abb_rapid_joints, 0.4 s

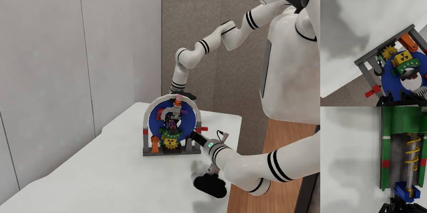R joints 59 99 37 54 53 -61 117, 426 -206 21, 23 -12 -96, 90 40 17, 14. L joints 11 -105 -48 -70 -152 44 -183, 253 26 121, 51 -84 -21, 78 35 51, 20. Camera 117 763 515, 32 -88 -37, -94 -34 0
T_ROB_R: MoveAbsJ [58.7,98.6,37.0,54.5,53.5,-61.2,116.5], vmax, fine, tool0;
T_ROB_R: g_MoveTo 13.6;
T_ROB_L: MoveAbsJ [10.9,-104.5,-47.9,-70.4,-152.0,44.1,-183.0], vmax, fine, tool0;
T_ROB_L: g_MoveTo 20.1;

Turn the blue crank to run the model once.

T_ROB_R: MoveAbsJ [58.7,98.7,37.0,54.3,53.3,-61.1,116.3], vmax, fine, tool0;
T_ROB_R: g_MoveTo 26.0;
T_ROB_L: g_MoveTo 19.1;
